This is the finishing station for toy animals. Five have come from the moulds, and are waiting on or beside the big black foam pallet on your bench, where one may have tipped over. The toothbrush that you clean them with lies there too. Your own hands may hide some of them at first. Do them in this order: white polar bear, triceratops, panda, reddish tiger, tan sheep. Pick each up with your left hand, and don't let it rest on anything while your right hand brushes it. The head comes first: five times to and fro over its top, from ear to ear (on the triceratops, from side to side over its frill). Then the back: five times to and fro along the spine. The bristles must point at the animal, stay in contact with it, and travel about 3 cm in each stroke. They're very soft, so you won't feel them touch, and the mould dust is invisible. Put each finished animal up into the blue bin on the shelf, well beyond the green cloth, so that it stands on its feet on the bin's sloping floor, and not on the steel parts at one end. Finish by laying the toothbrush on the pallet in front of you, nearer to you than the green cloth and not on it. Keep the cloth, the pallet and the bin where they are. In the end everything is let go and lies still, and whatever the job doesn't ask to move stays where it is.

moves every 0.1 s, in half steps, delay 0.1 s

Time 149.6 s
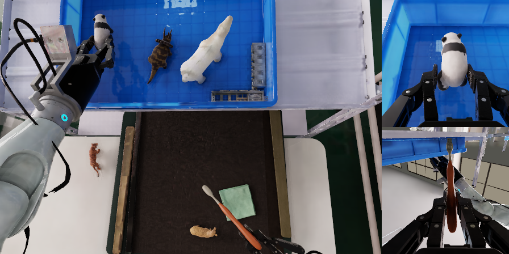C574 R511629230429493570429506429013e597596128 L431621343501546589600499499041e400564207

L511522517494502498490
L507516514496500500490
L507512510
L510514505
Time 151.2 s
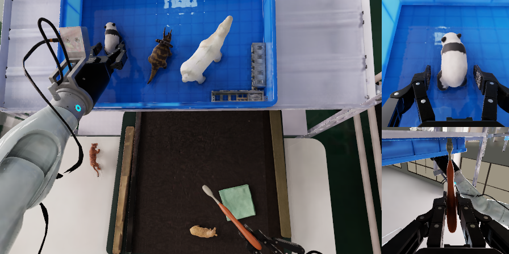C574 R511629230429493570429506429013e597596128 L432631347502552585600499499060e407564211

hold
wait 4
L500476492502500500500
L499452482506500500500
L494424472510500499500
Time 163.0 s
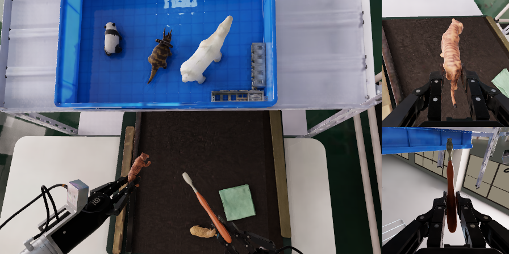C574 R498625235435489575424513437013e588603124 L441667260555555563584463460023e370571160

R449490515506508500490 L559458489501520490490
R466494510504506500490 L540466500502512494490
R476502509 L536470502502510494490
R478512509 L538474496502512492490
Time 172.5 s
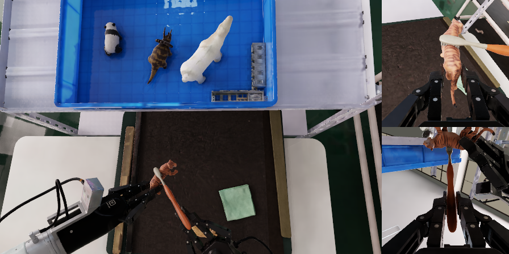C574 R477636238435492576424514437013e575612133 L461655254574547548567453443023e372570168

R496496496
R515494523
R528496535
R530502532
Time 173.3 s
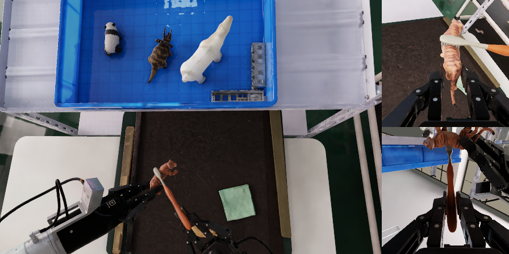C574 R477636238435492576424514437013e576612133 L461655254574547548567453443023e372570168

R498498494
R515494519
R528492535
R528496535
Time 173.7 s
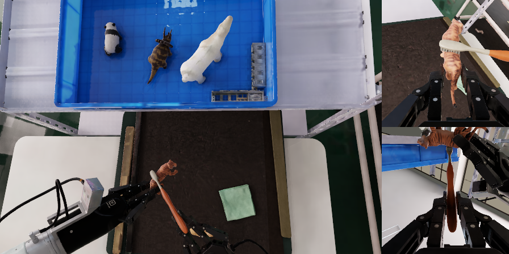C574 R476635238435491576424513436013e575612133 L461655254574547548567453443023e372570168

R508502508
R489504481
R476504465
R474498467
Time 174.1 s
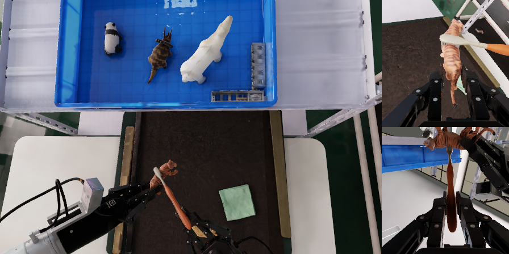C574 R478636239436492576424514437013e576612134 L461655254574547548567453443023e372570168

R496498494
R515494521
R528496535
R530500534
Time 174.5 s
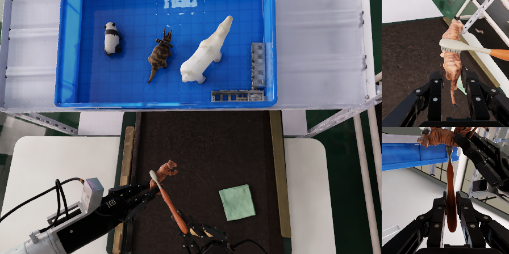C574 R476635238435491576424513436013e575612133 L461655254574547548567453443023e372570168

R508502508
R487502479
R476500465
R476498467
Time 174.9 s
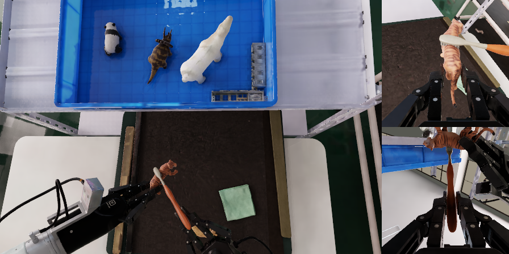C574 R477636238435492576424514437013e576612134 L461655254574547548567453443023e372570168

R496498496
R515496521
R528496535
R530498534
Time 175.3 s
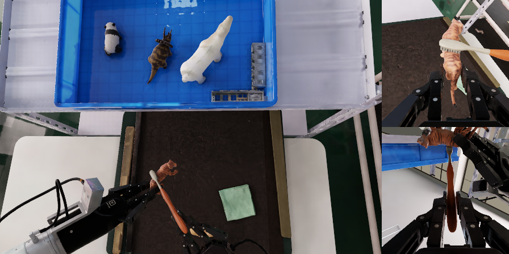C574 R476635238435491576424513436013e575612133 L461655254574547548567453443023e372570168

R509490518
R490482501
R476464497
R474452505
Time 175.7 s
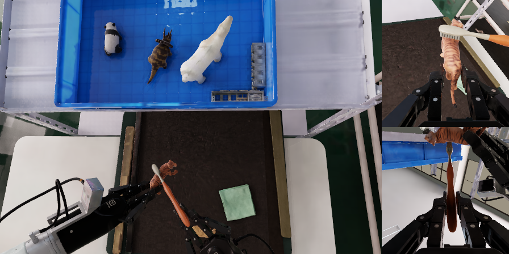C574 R476632241435492576424514437013e577611135 L461655254574547548567453443023e372570168

R486468505
R498492502
hold
hold
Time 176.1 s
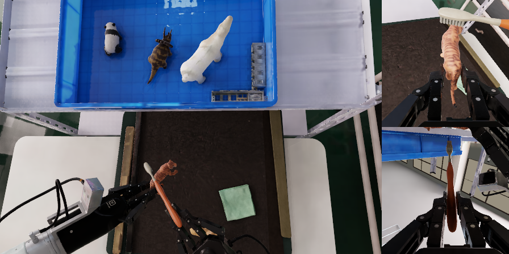C574 R474627242435491576424513437013e577611133 L461655254574547548567453443023e372570167

hold
Le503524484
Le508548466
L503510488e516562459
L505520480e522566461
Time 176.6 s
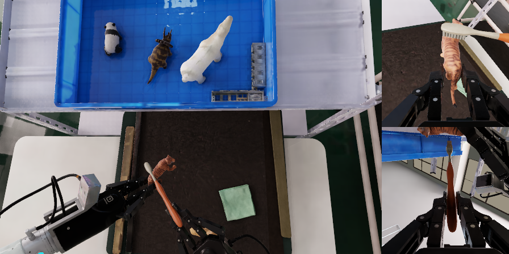C574 R474627242435492576424513437013e577611133 L460652257574546550568455442023e373575164

L505528474492500498490e528570462
L504536466488500497490e530566466
L498544462484498497490
L490540470486496499490
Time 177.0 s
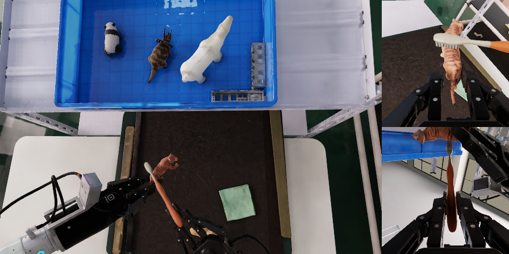C574 R474627242436492576424513437013e577611133 L462650257575544549566456439023e376583160

L487526485492496502490
L491514490
L490506501
L488500509e508514496
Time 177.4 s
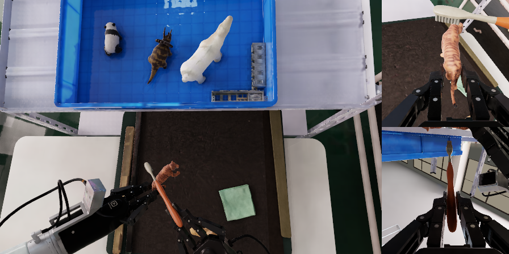C574 R474627242435492576424513437013e577611133 L462655254575547547566452442023e377585158

L490500507
L496498504
L496500502
L496500504
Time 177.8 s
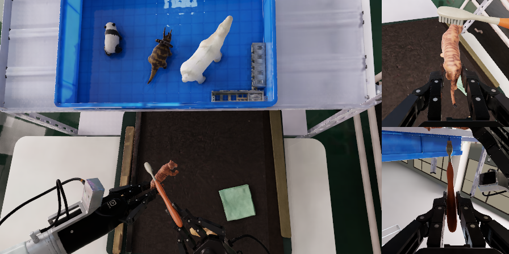C574 R474627242435492576424513437013e577611133 L461655254574547548567453442023e377587158

L496498502
L500500500
hold
hold
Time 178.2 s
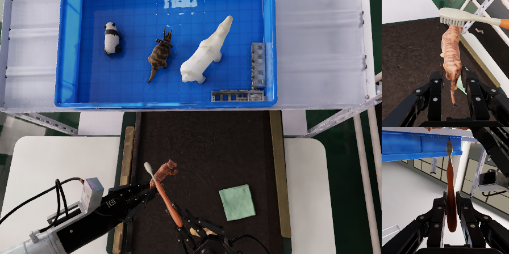C574 R474627242435492576424513437013e577611133 L461655254574547548567453442023e377587157

hold
R521490489504498502490
R543478478506498504490
R559486473506500504490 L495480512
R562496469504502504490 L491462525502498502490
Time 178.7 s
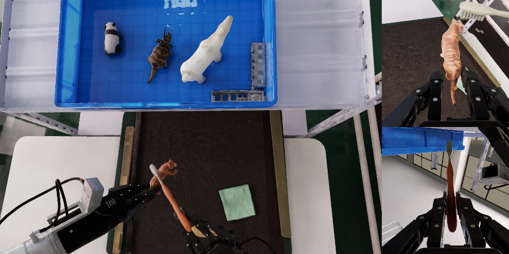C574 R480624239435488575424513437013e581609132 L461654255574547548567453443023e377587158

R554504471 L486456533506498504490
R549512473500504500490 L484450535508498504490
R549522473498508498490 L482444541506498504490
R551528473498508496490 L480436545508498504490
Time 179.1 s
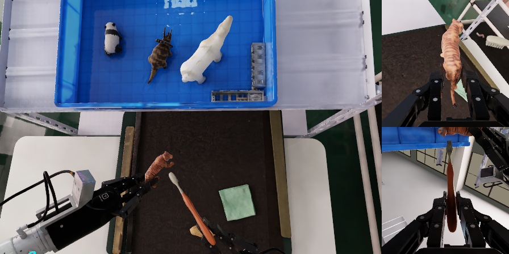C574 R491625234438487577422513439013e586605128 L459646260573547550568455443023e375583160

R535516484 L486452533506498504490
R535518486498506498490 L488454531506498504490
R543524482496508500490 L484446537506498506490
R551534477496508498490 L481434547508498504490
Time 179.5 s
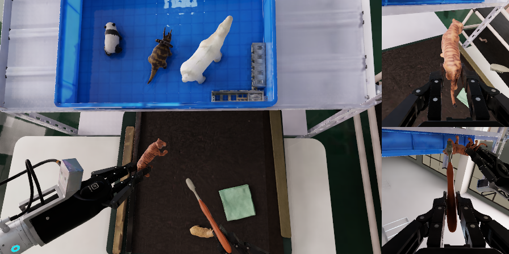C574 R499630230441489580419514443013e587604124 L457636266571547552570458443023e374579163

R533520486 L486452533508500504490
R512506495 L486456535506496504490
L484450539506496504490
L483432551510496505490
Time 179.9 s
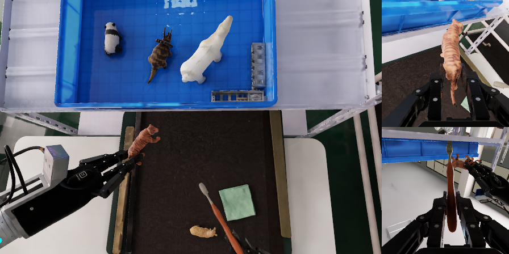C574 R505633227443491582418514445013e588603121 L454627273569546555572461442023e373575166

L486454537506496504490
L490460543508496504490
L487464555508492506490
L490454567510490507490
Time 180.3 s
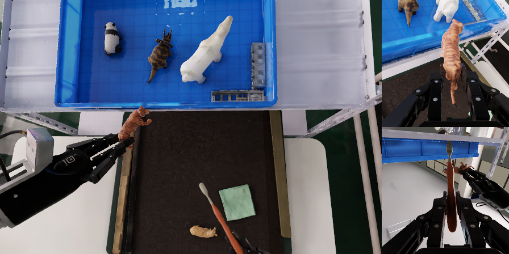C574 R505633227443491582418514445013e588603121 L452620280567546558574465443023e373572169

L497462546508496506490
L499470550510494503490
L492484567510490505490
L496482574510488507490
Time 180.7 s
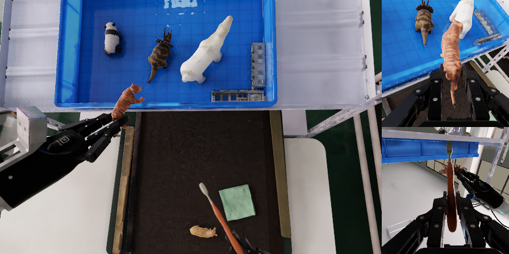C574 R505633227443491582418514445013e588603121 L449615292560546565580472446023e375571175

L501482552508492504490
L505482552510494505490
L496494566510488507490
L498490576513486509490
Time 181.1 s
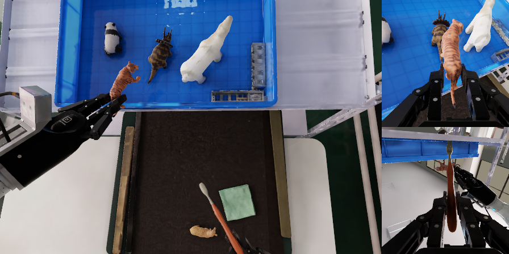C574 R505633227443491582418514445013e588603121 L447614302554546571584478451023e377572179

L507488550508492506490
L511488549508492506490
L500494566510484507490
L506494572513484509490
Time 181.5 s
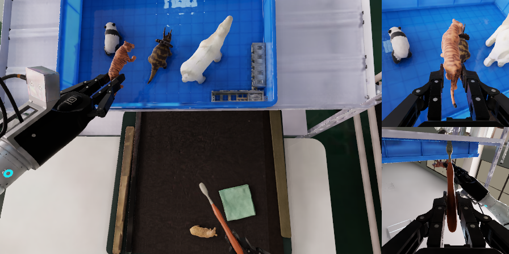C574 R505633227443491582418514445013e588603121 L445614317542544579591486460023e382574186

L514492543508494506490
L516508539504490508490
L499524556503480512490
L519524547503486510490
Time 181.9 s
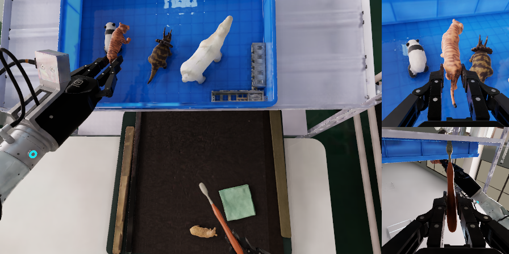C574 R505633227443491582418514445013e588603121 L442615328529543586595495471023e390578192

L524536529496492506490
L515544517492494504490
L509538516492494504490
L509526514494496504490
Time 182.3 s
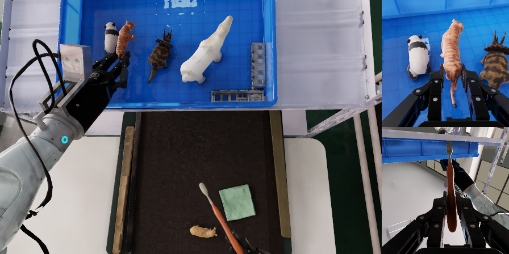C574 R505633227443491582418514445013e588603121 L444623334520546586598499478023e399582198

L509520512496496502490
L506516508
L506514504
L502514504
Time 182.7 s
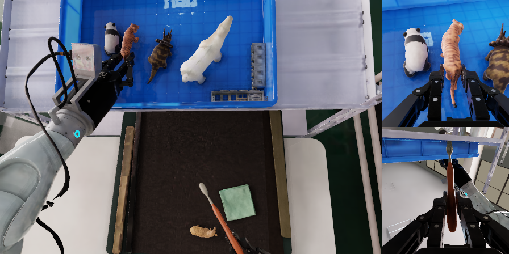C574 R505633227443491582418514445013e588603121 L445628336517549586598500480023e404583201

L500512504500500502490
L500514504
L502512502498500500490
L502508500
